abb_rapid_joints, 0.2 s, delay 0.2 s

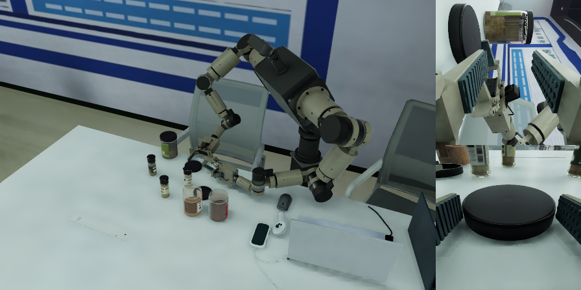R joints -6 86 123 81 128 80 139, 446 -89 15, 74 65 -17, 66 -75 0, 75. L joints 36 102 96 67 98 52 2, 415 -14 62, 47 -88 0, 0 -1 100, 40. Camera 927 1531 1276, -29 -77 -56, -94 35 0
T_ROB_R: MoveAbsJ [-6.2,86.0,122.9,80.7,127.6,79.5,138.5], vmax, fine, tool0;
T_ROB_R: g_MoveTo 74.8;
T_ROB_L: MoveAbsJ [35.7,101.9,95.6,67.2,98.3,52.0,2.1], vmax, fine, tool0;
T_ROB_L: g_MoveTo 39.6;

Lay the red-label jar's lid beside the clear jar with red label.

T_ROB_R: MoveAbsJ [-6.4,86.1,123.1,80.7,127.9,79.8,138.2], vmax, fine, tool0;
T_ROB_R: g_MoveTo 32.6;
T_ROB_L: g_MoveTo 39.9;
